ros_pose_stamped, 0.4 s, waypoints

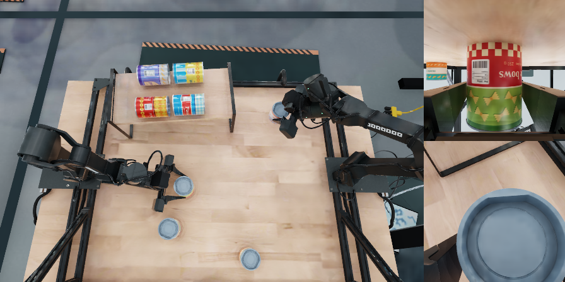R 213 -225 97, 27 58 -77, 91 -42 1, 61. L -49 107 47, -13 -91 -38, 99 -14 0, 63. Camera -173 21 899, 33 -1 -95, 1 -100 1
right_pose: {position: {x: 0.2129, y: -0.2247, z: 0.0973}, orientation: {x: -0.791, y: -0.509, z: -0.289, w: 0.179}}
right_gripper: {position: 0.0608}
left_pose: {position: {x: -0.0491, y: 0.1070, z: 0.0474}, orientation: {x: 0.627, y: 0.547, z: -0.420, w: 0.363}}
left_gripper: {position: 0.0633}

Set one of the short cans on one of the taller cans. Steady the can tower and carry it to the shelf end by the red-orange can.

right_pose: {position: {x: 0.1134, y: -0.1020, z: 0.1334}, orientation: {x: -0.765, y: -0.546, z: -0.278, w: 0.198}}
right_gripper: {position: 0.0401}
left_gripper: {position: 0.0394}
